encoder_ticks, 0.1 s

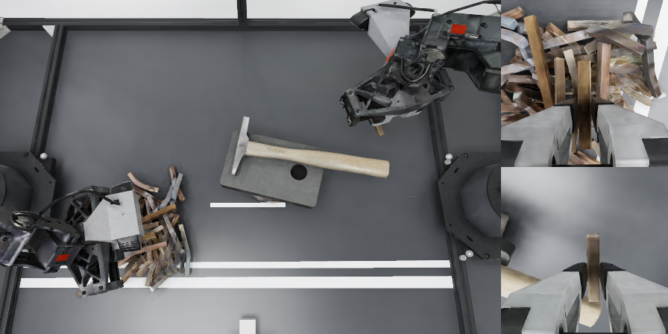R joints -27 -10 32 -1 71 49, 124 -220 147, 0 -1 -100, 28 -96 1, 9. L joints -23 -15 50 19 40 -51, -72 189 98, 8 -34 -94, -97 -25 1, 10. Camera -131 -13 704, 29 1 -96, 0 -100 -1
1743,1936,2409,2035,2851,2603,9,1782,1878,2615,2262,2505,1466,10

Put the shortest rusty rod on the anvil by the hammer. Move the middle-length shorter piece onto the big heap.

1743,1936,2409,2035,2851,2603,0,1774,1875,2620,2267,2504,1455,0
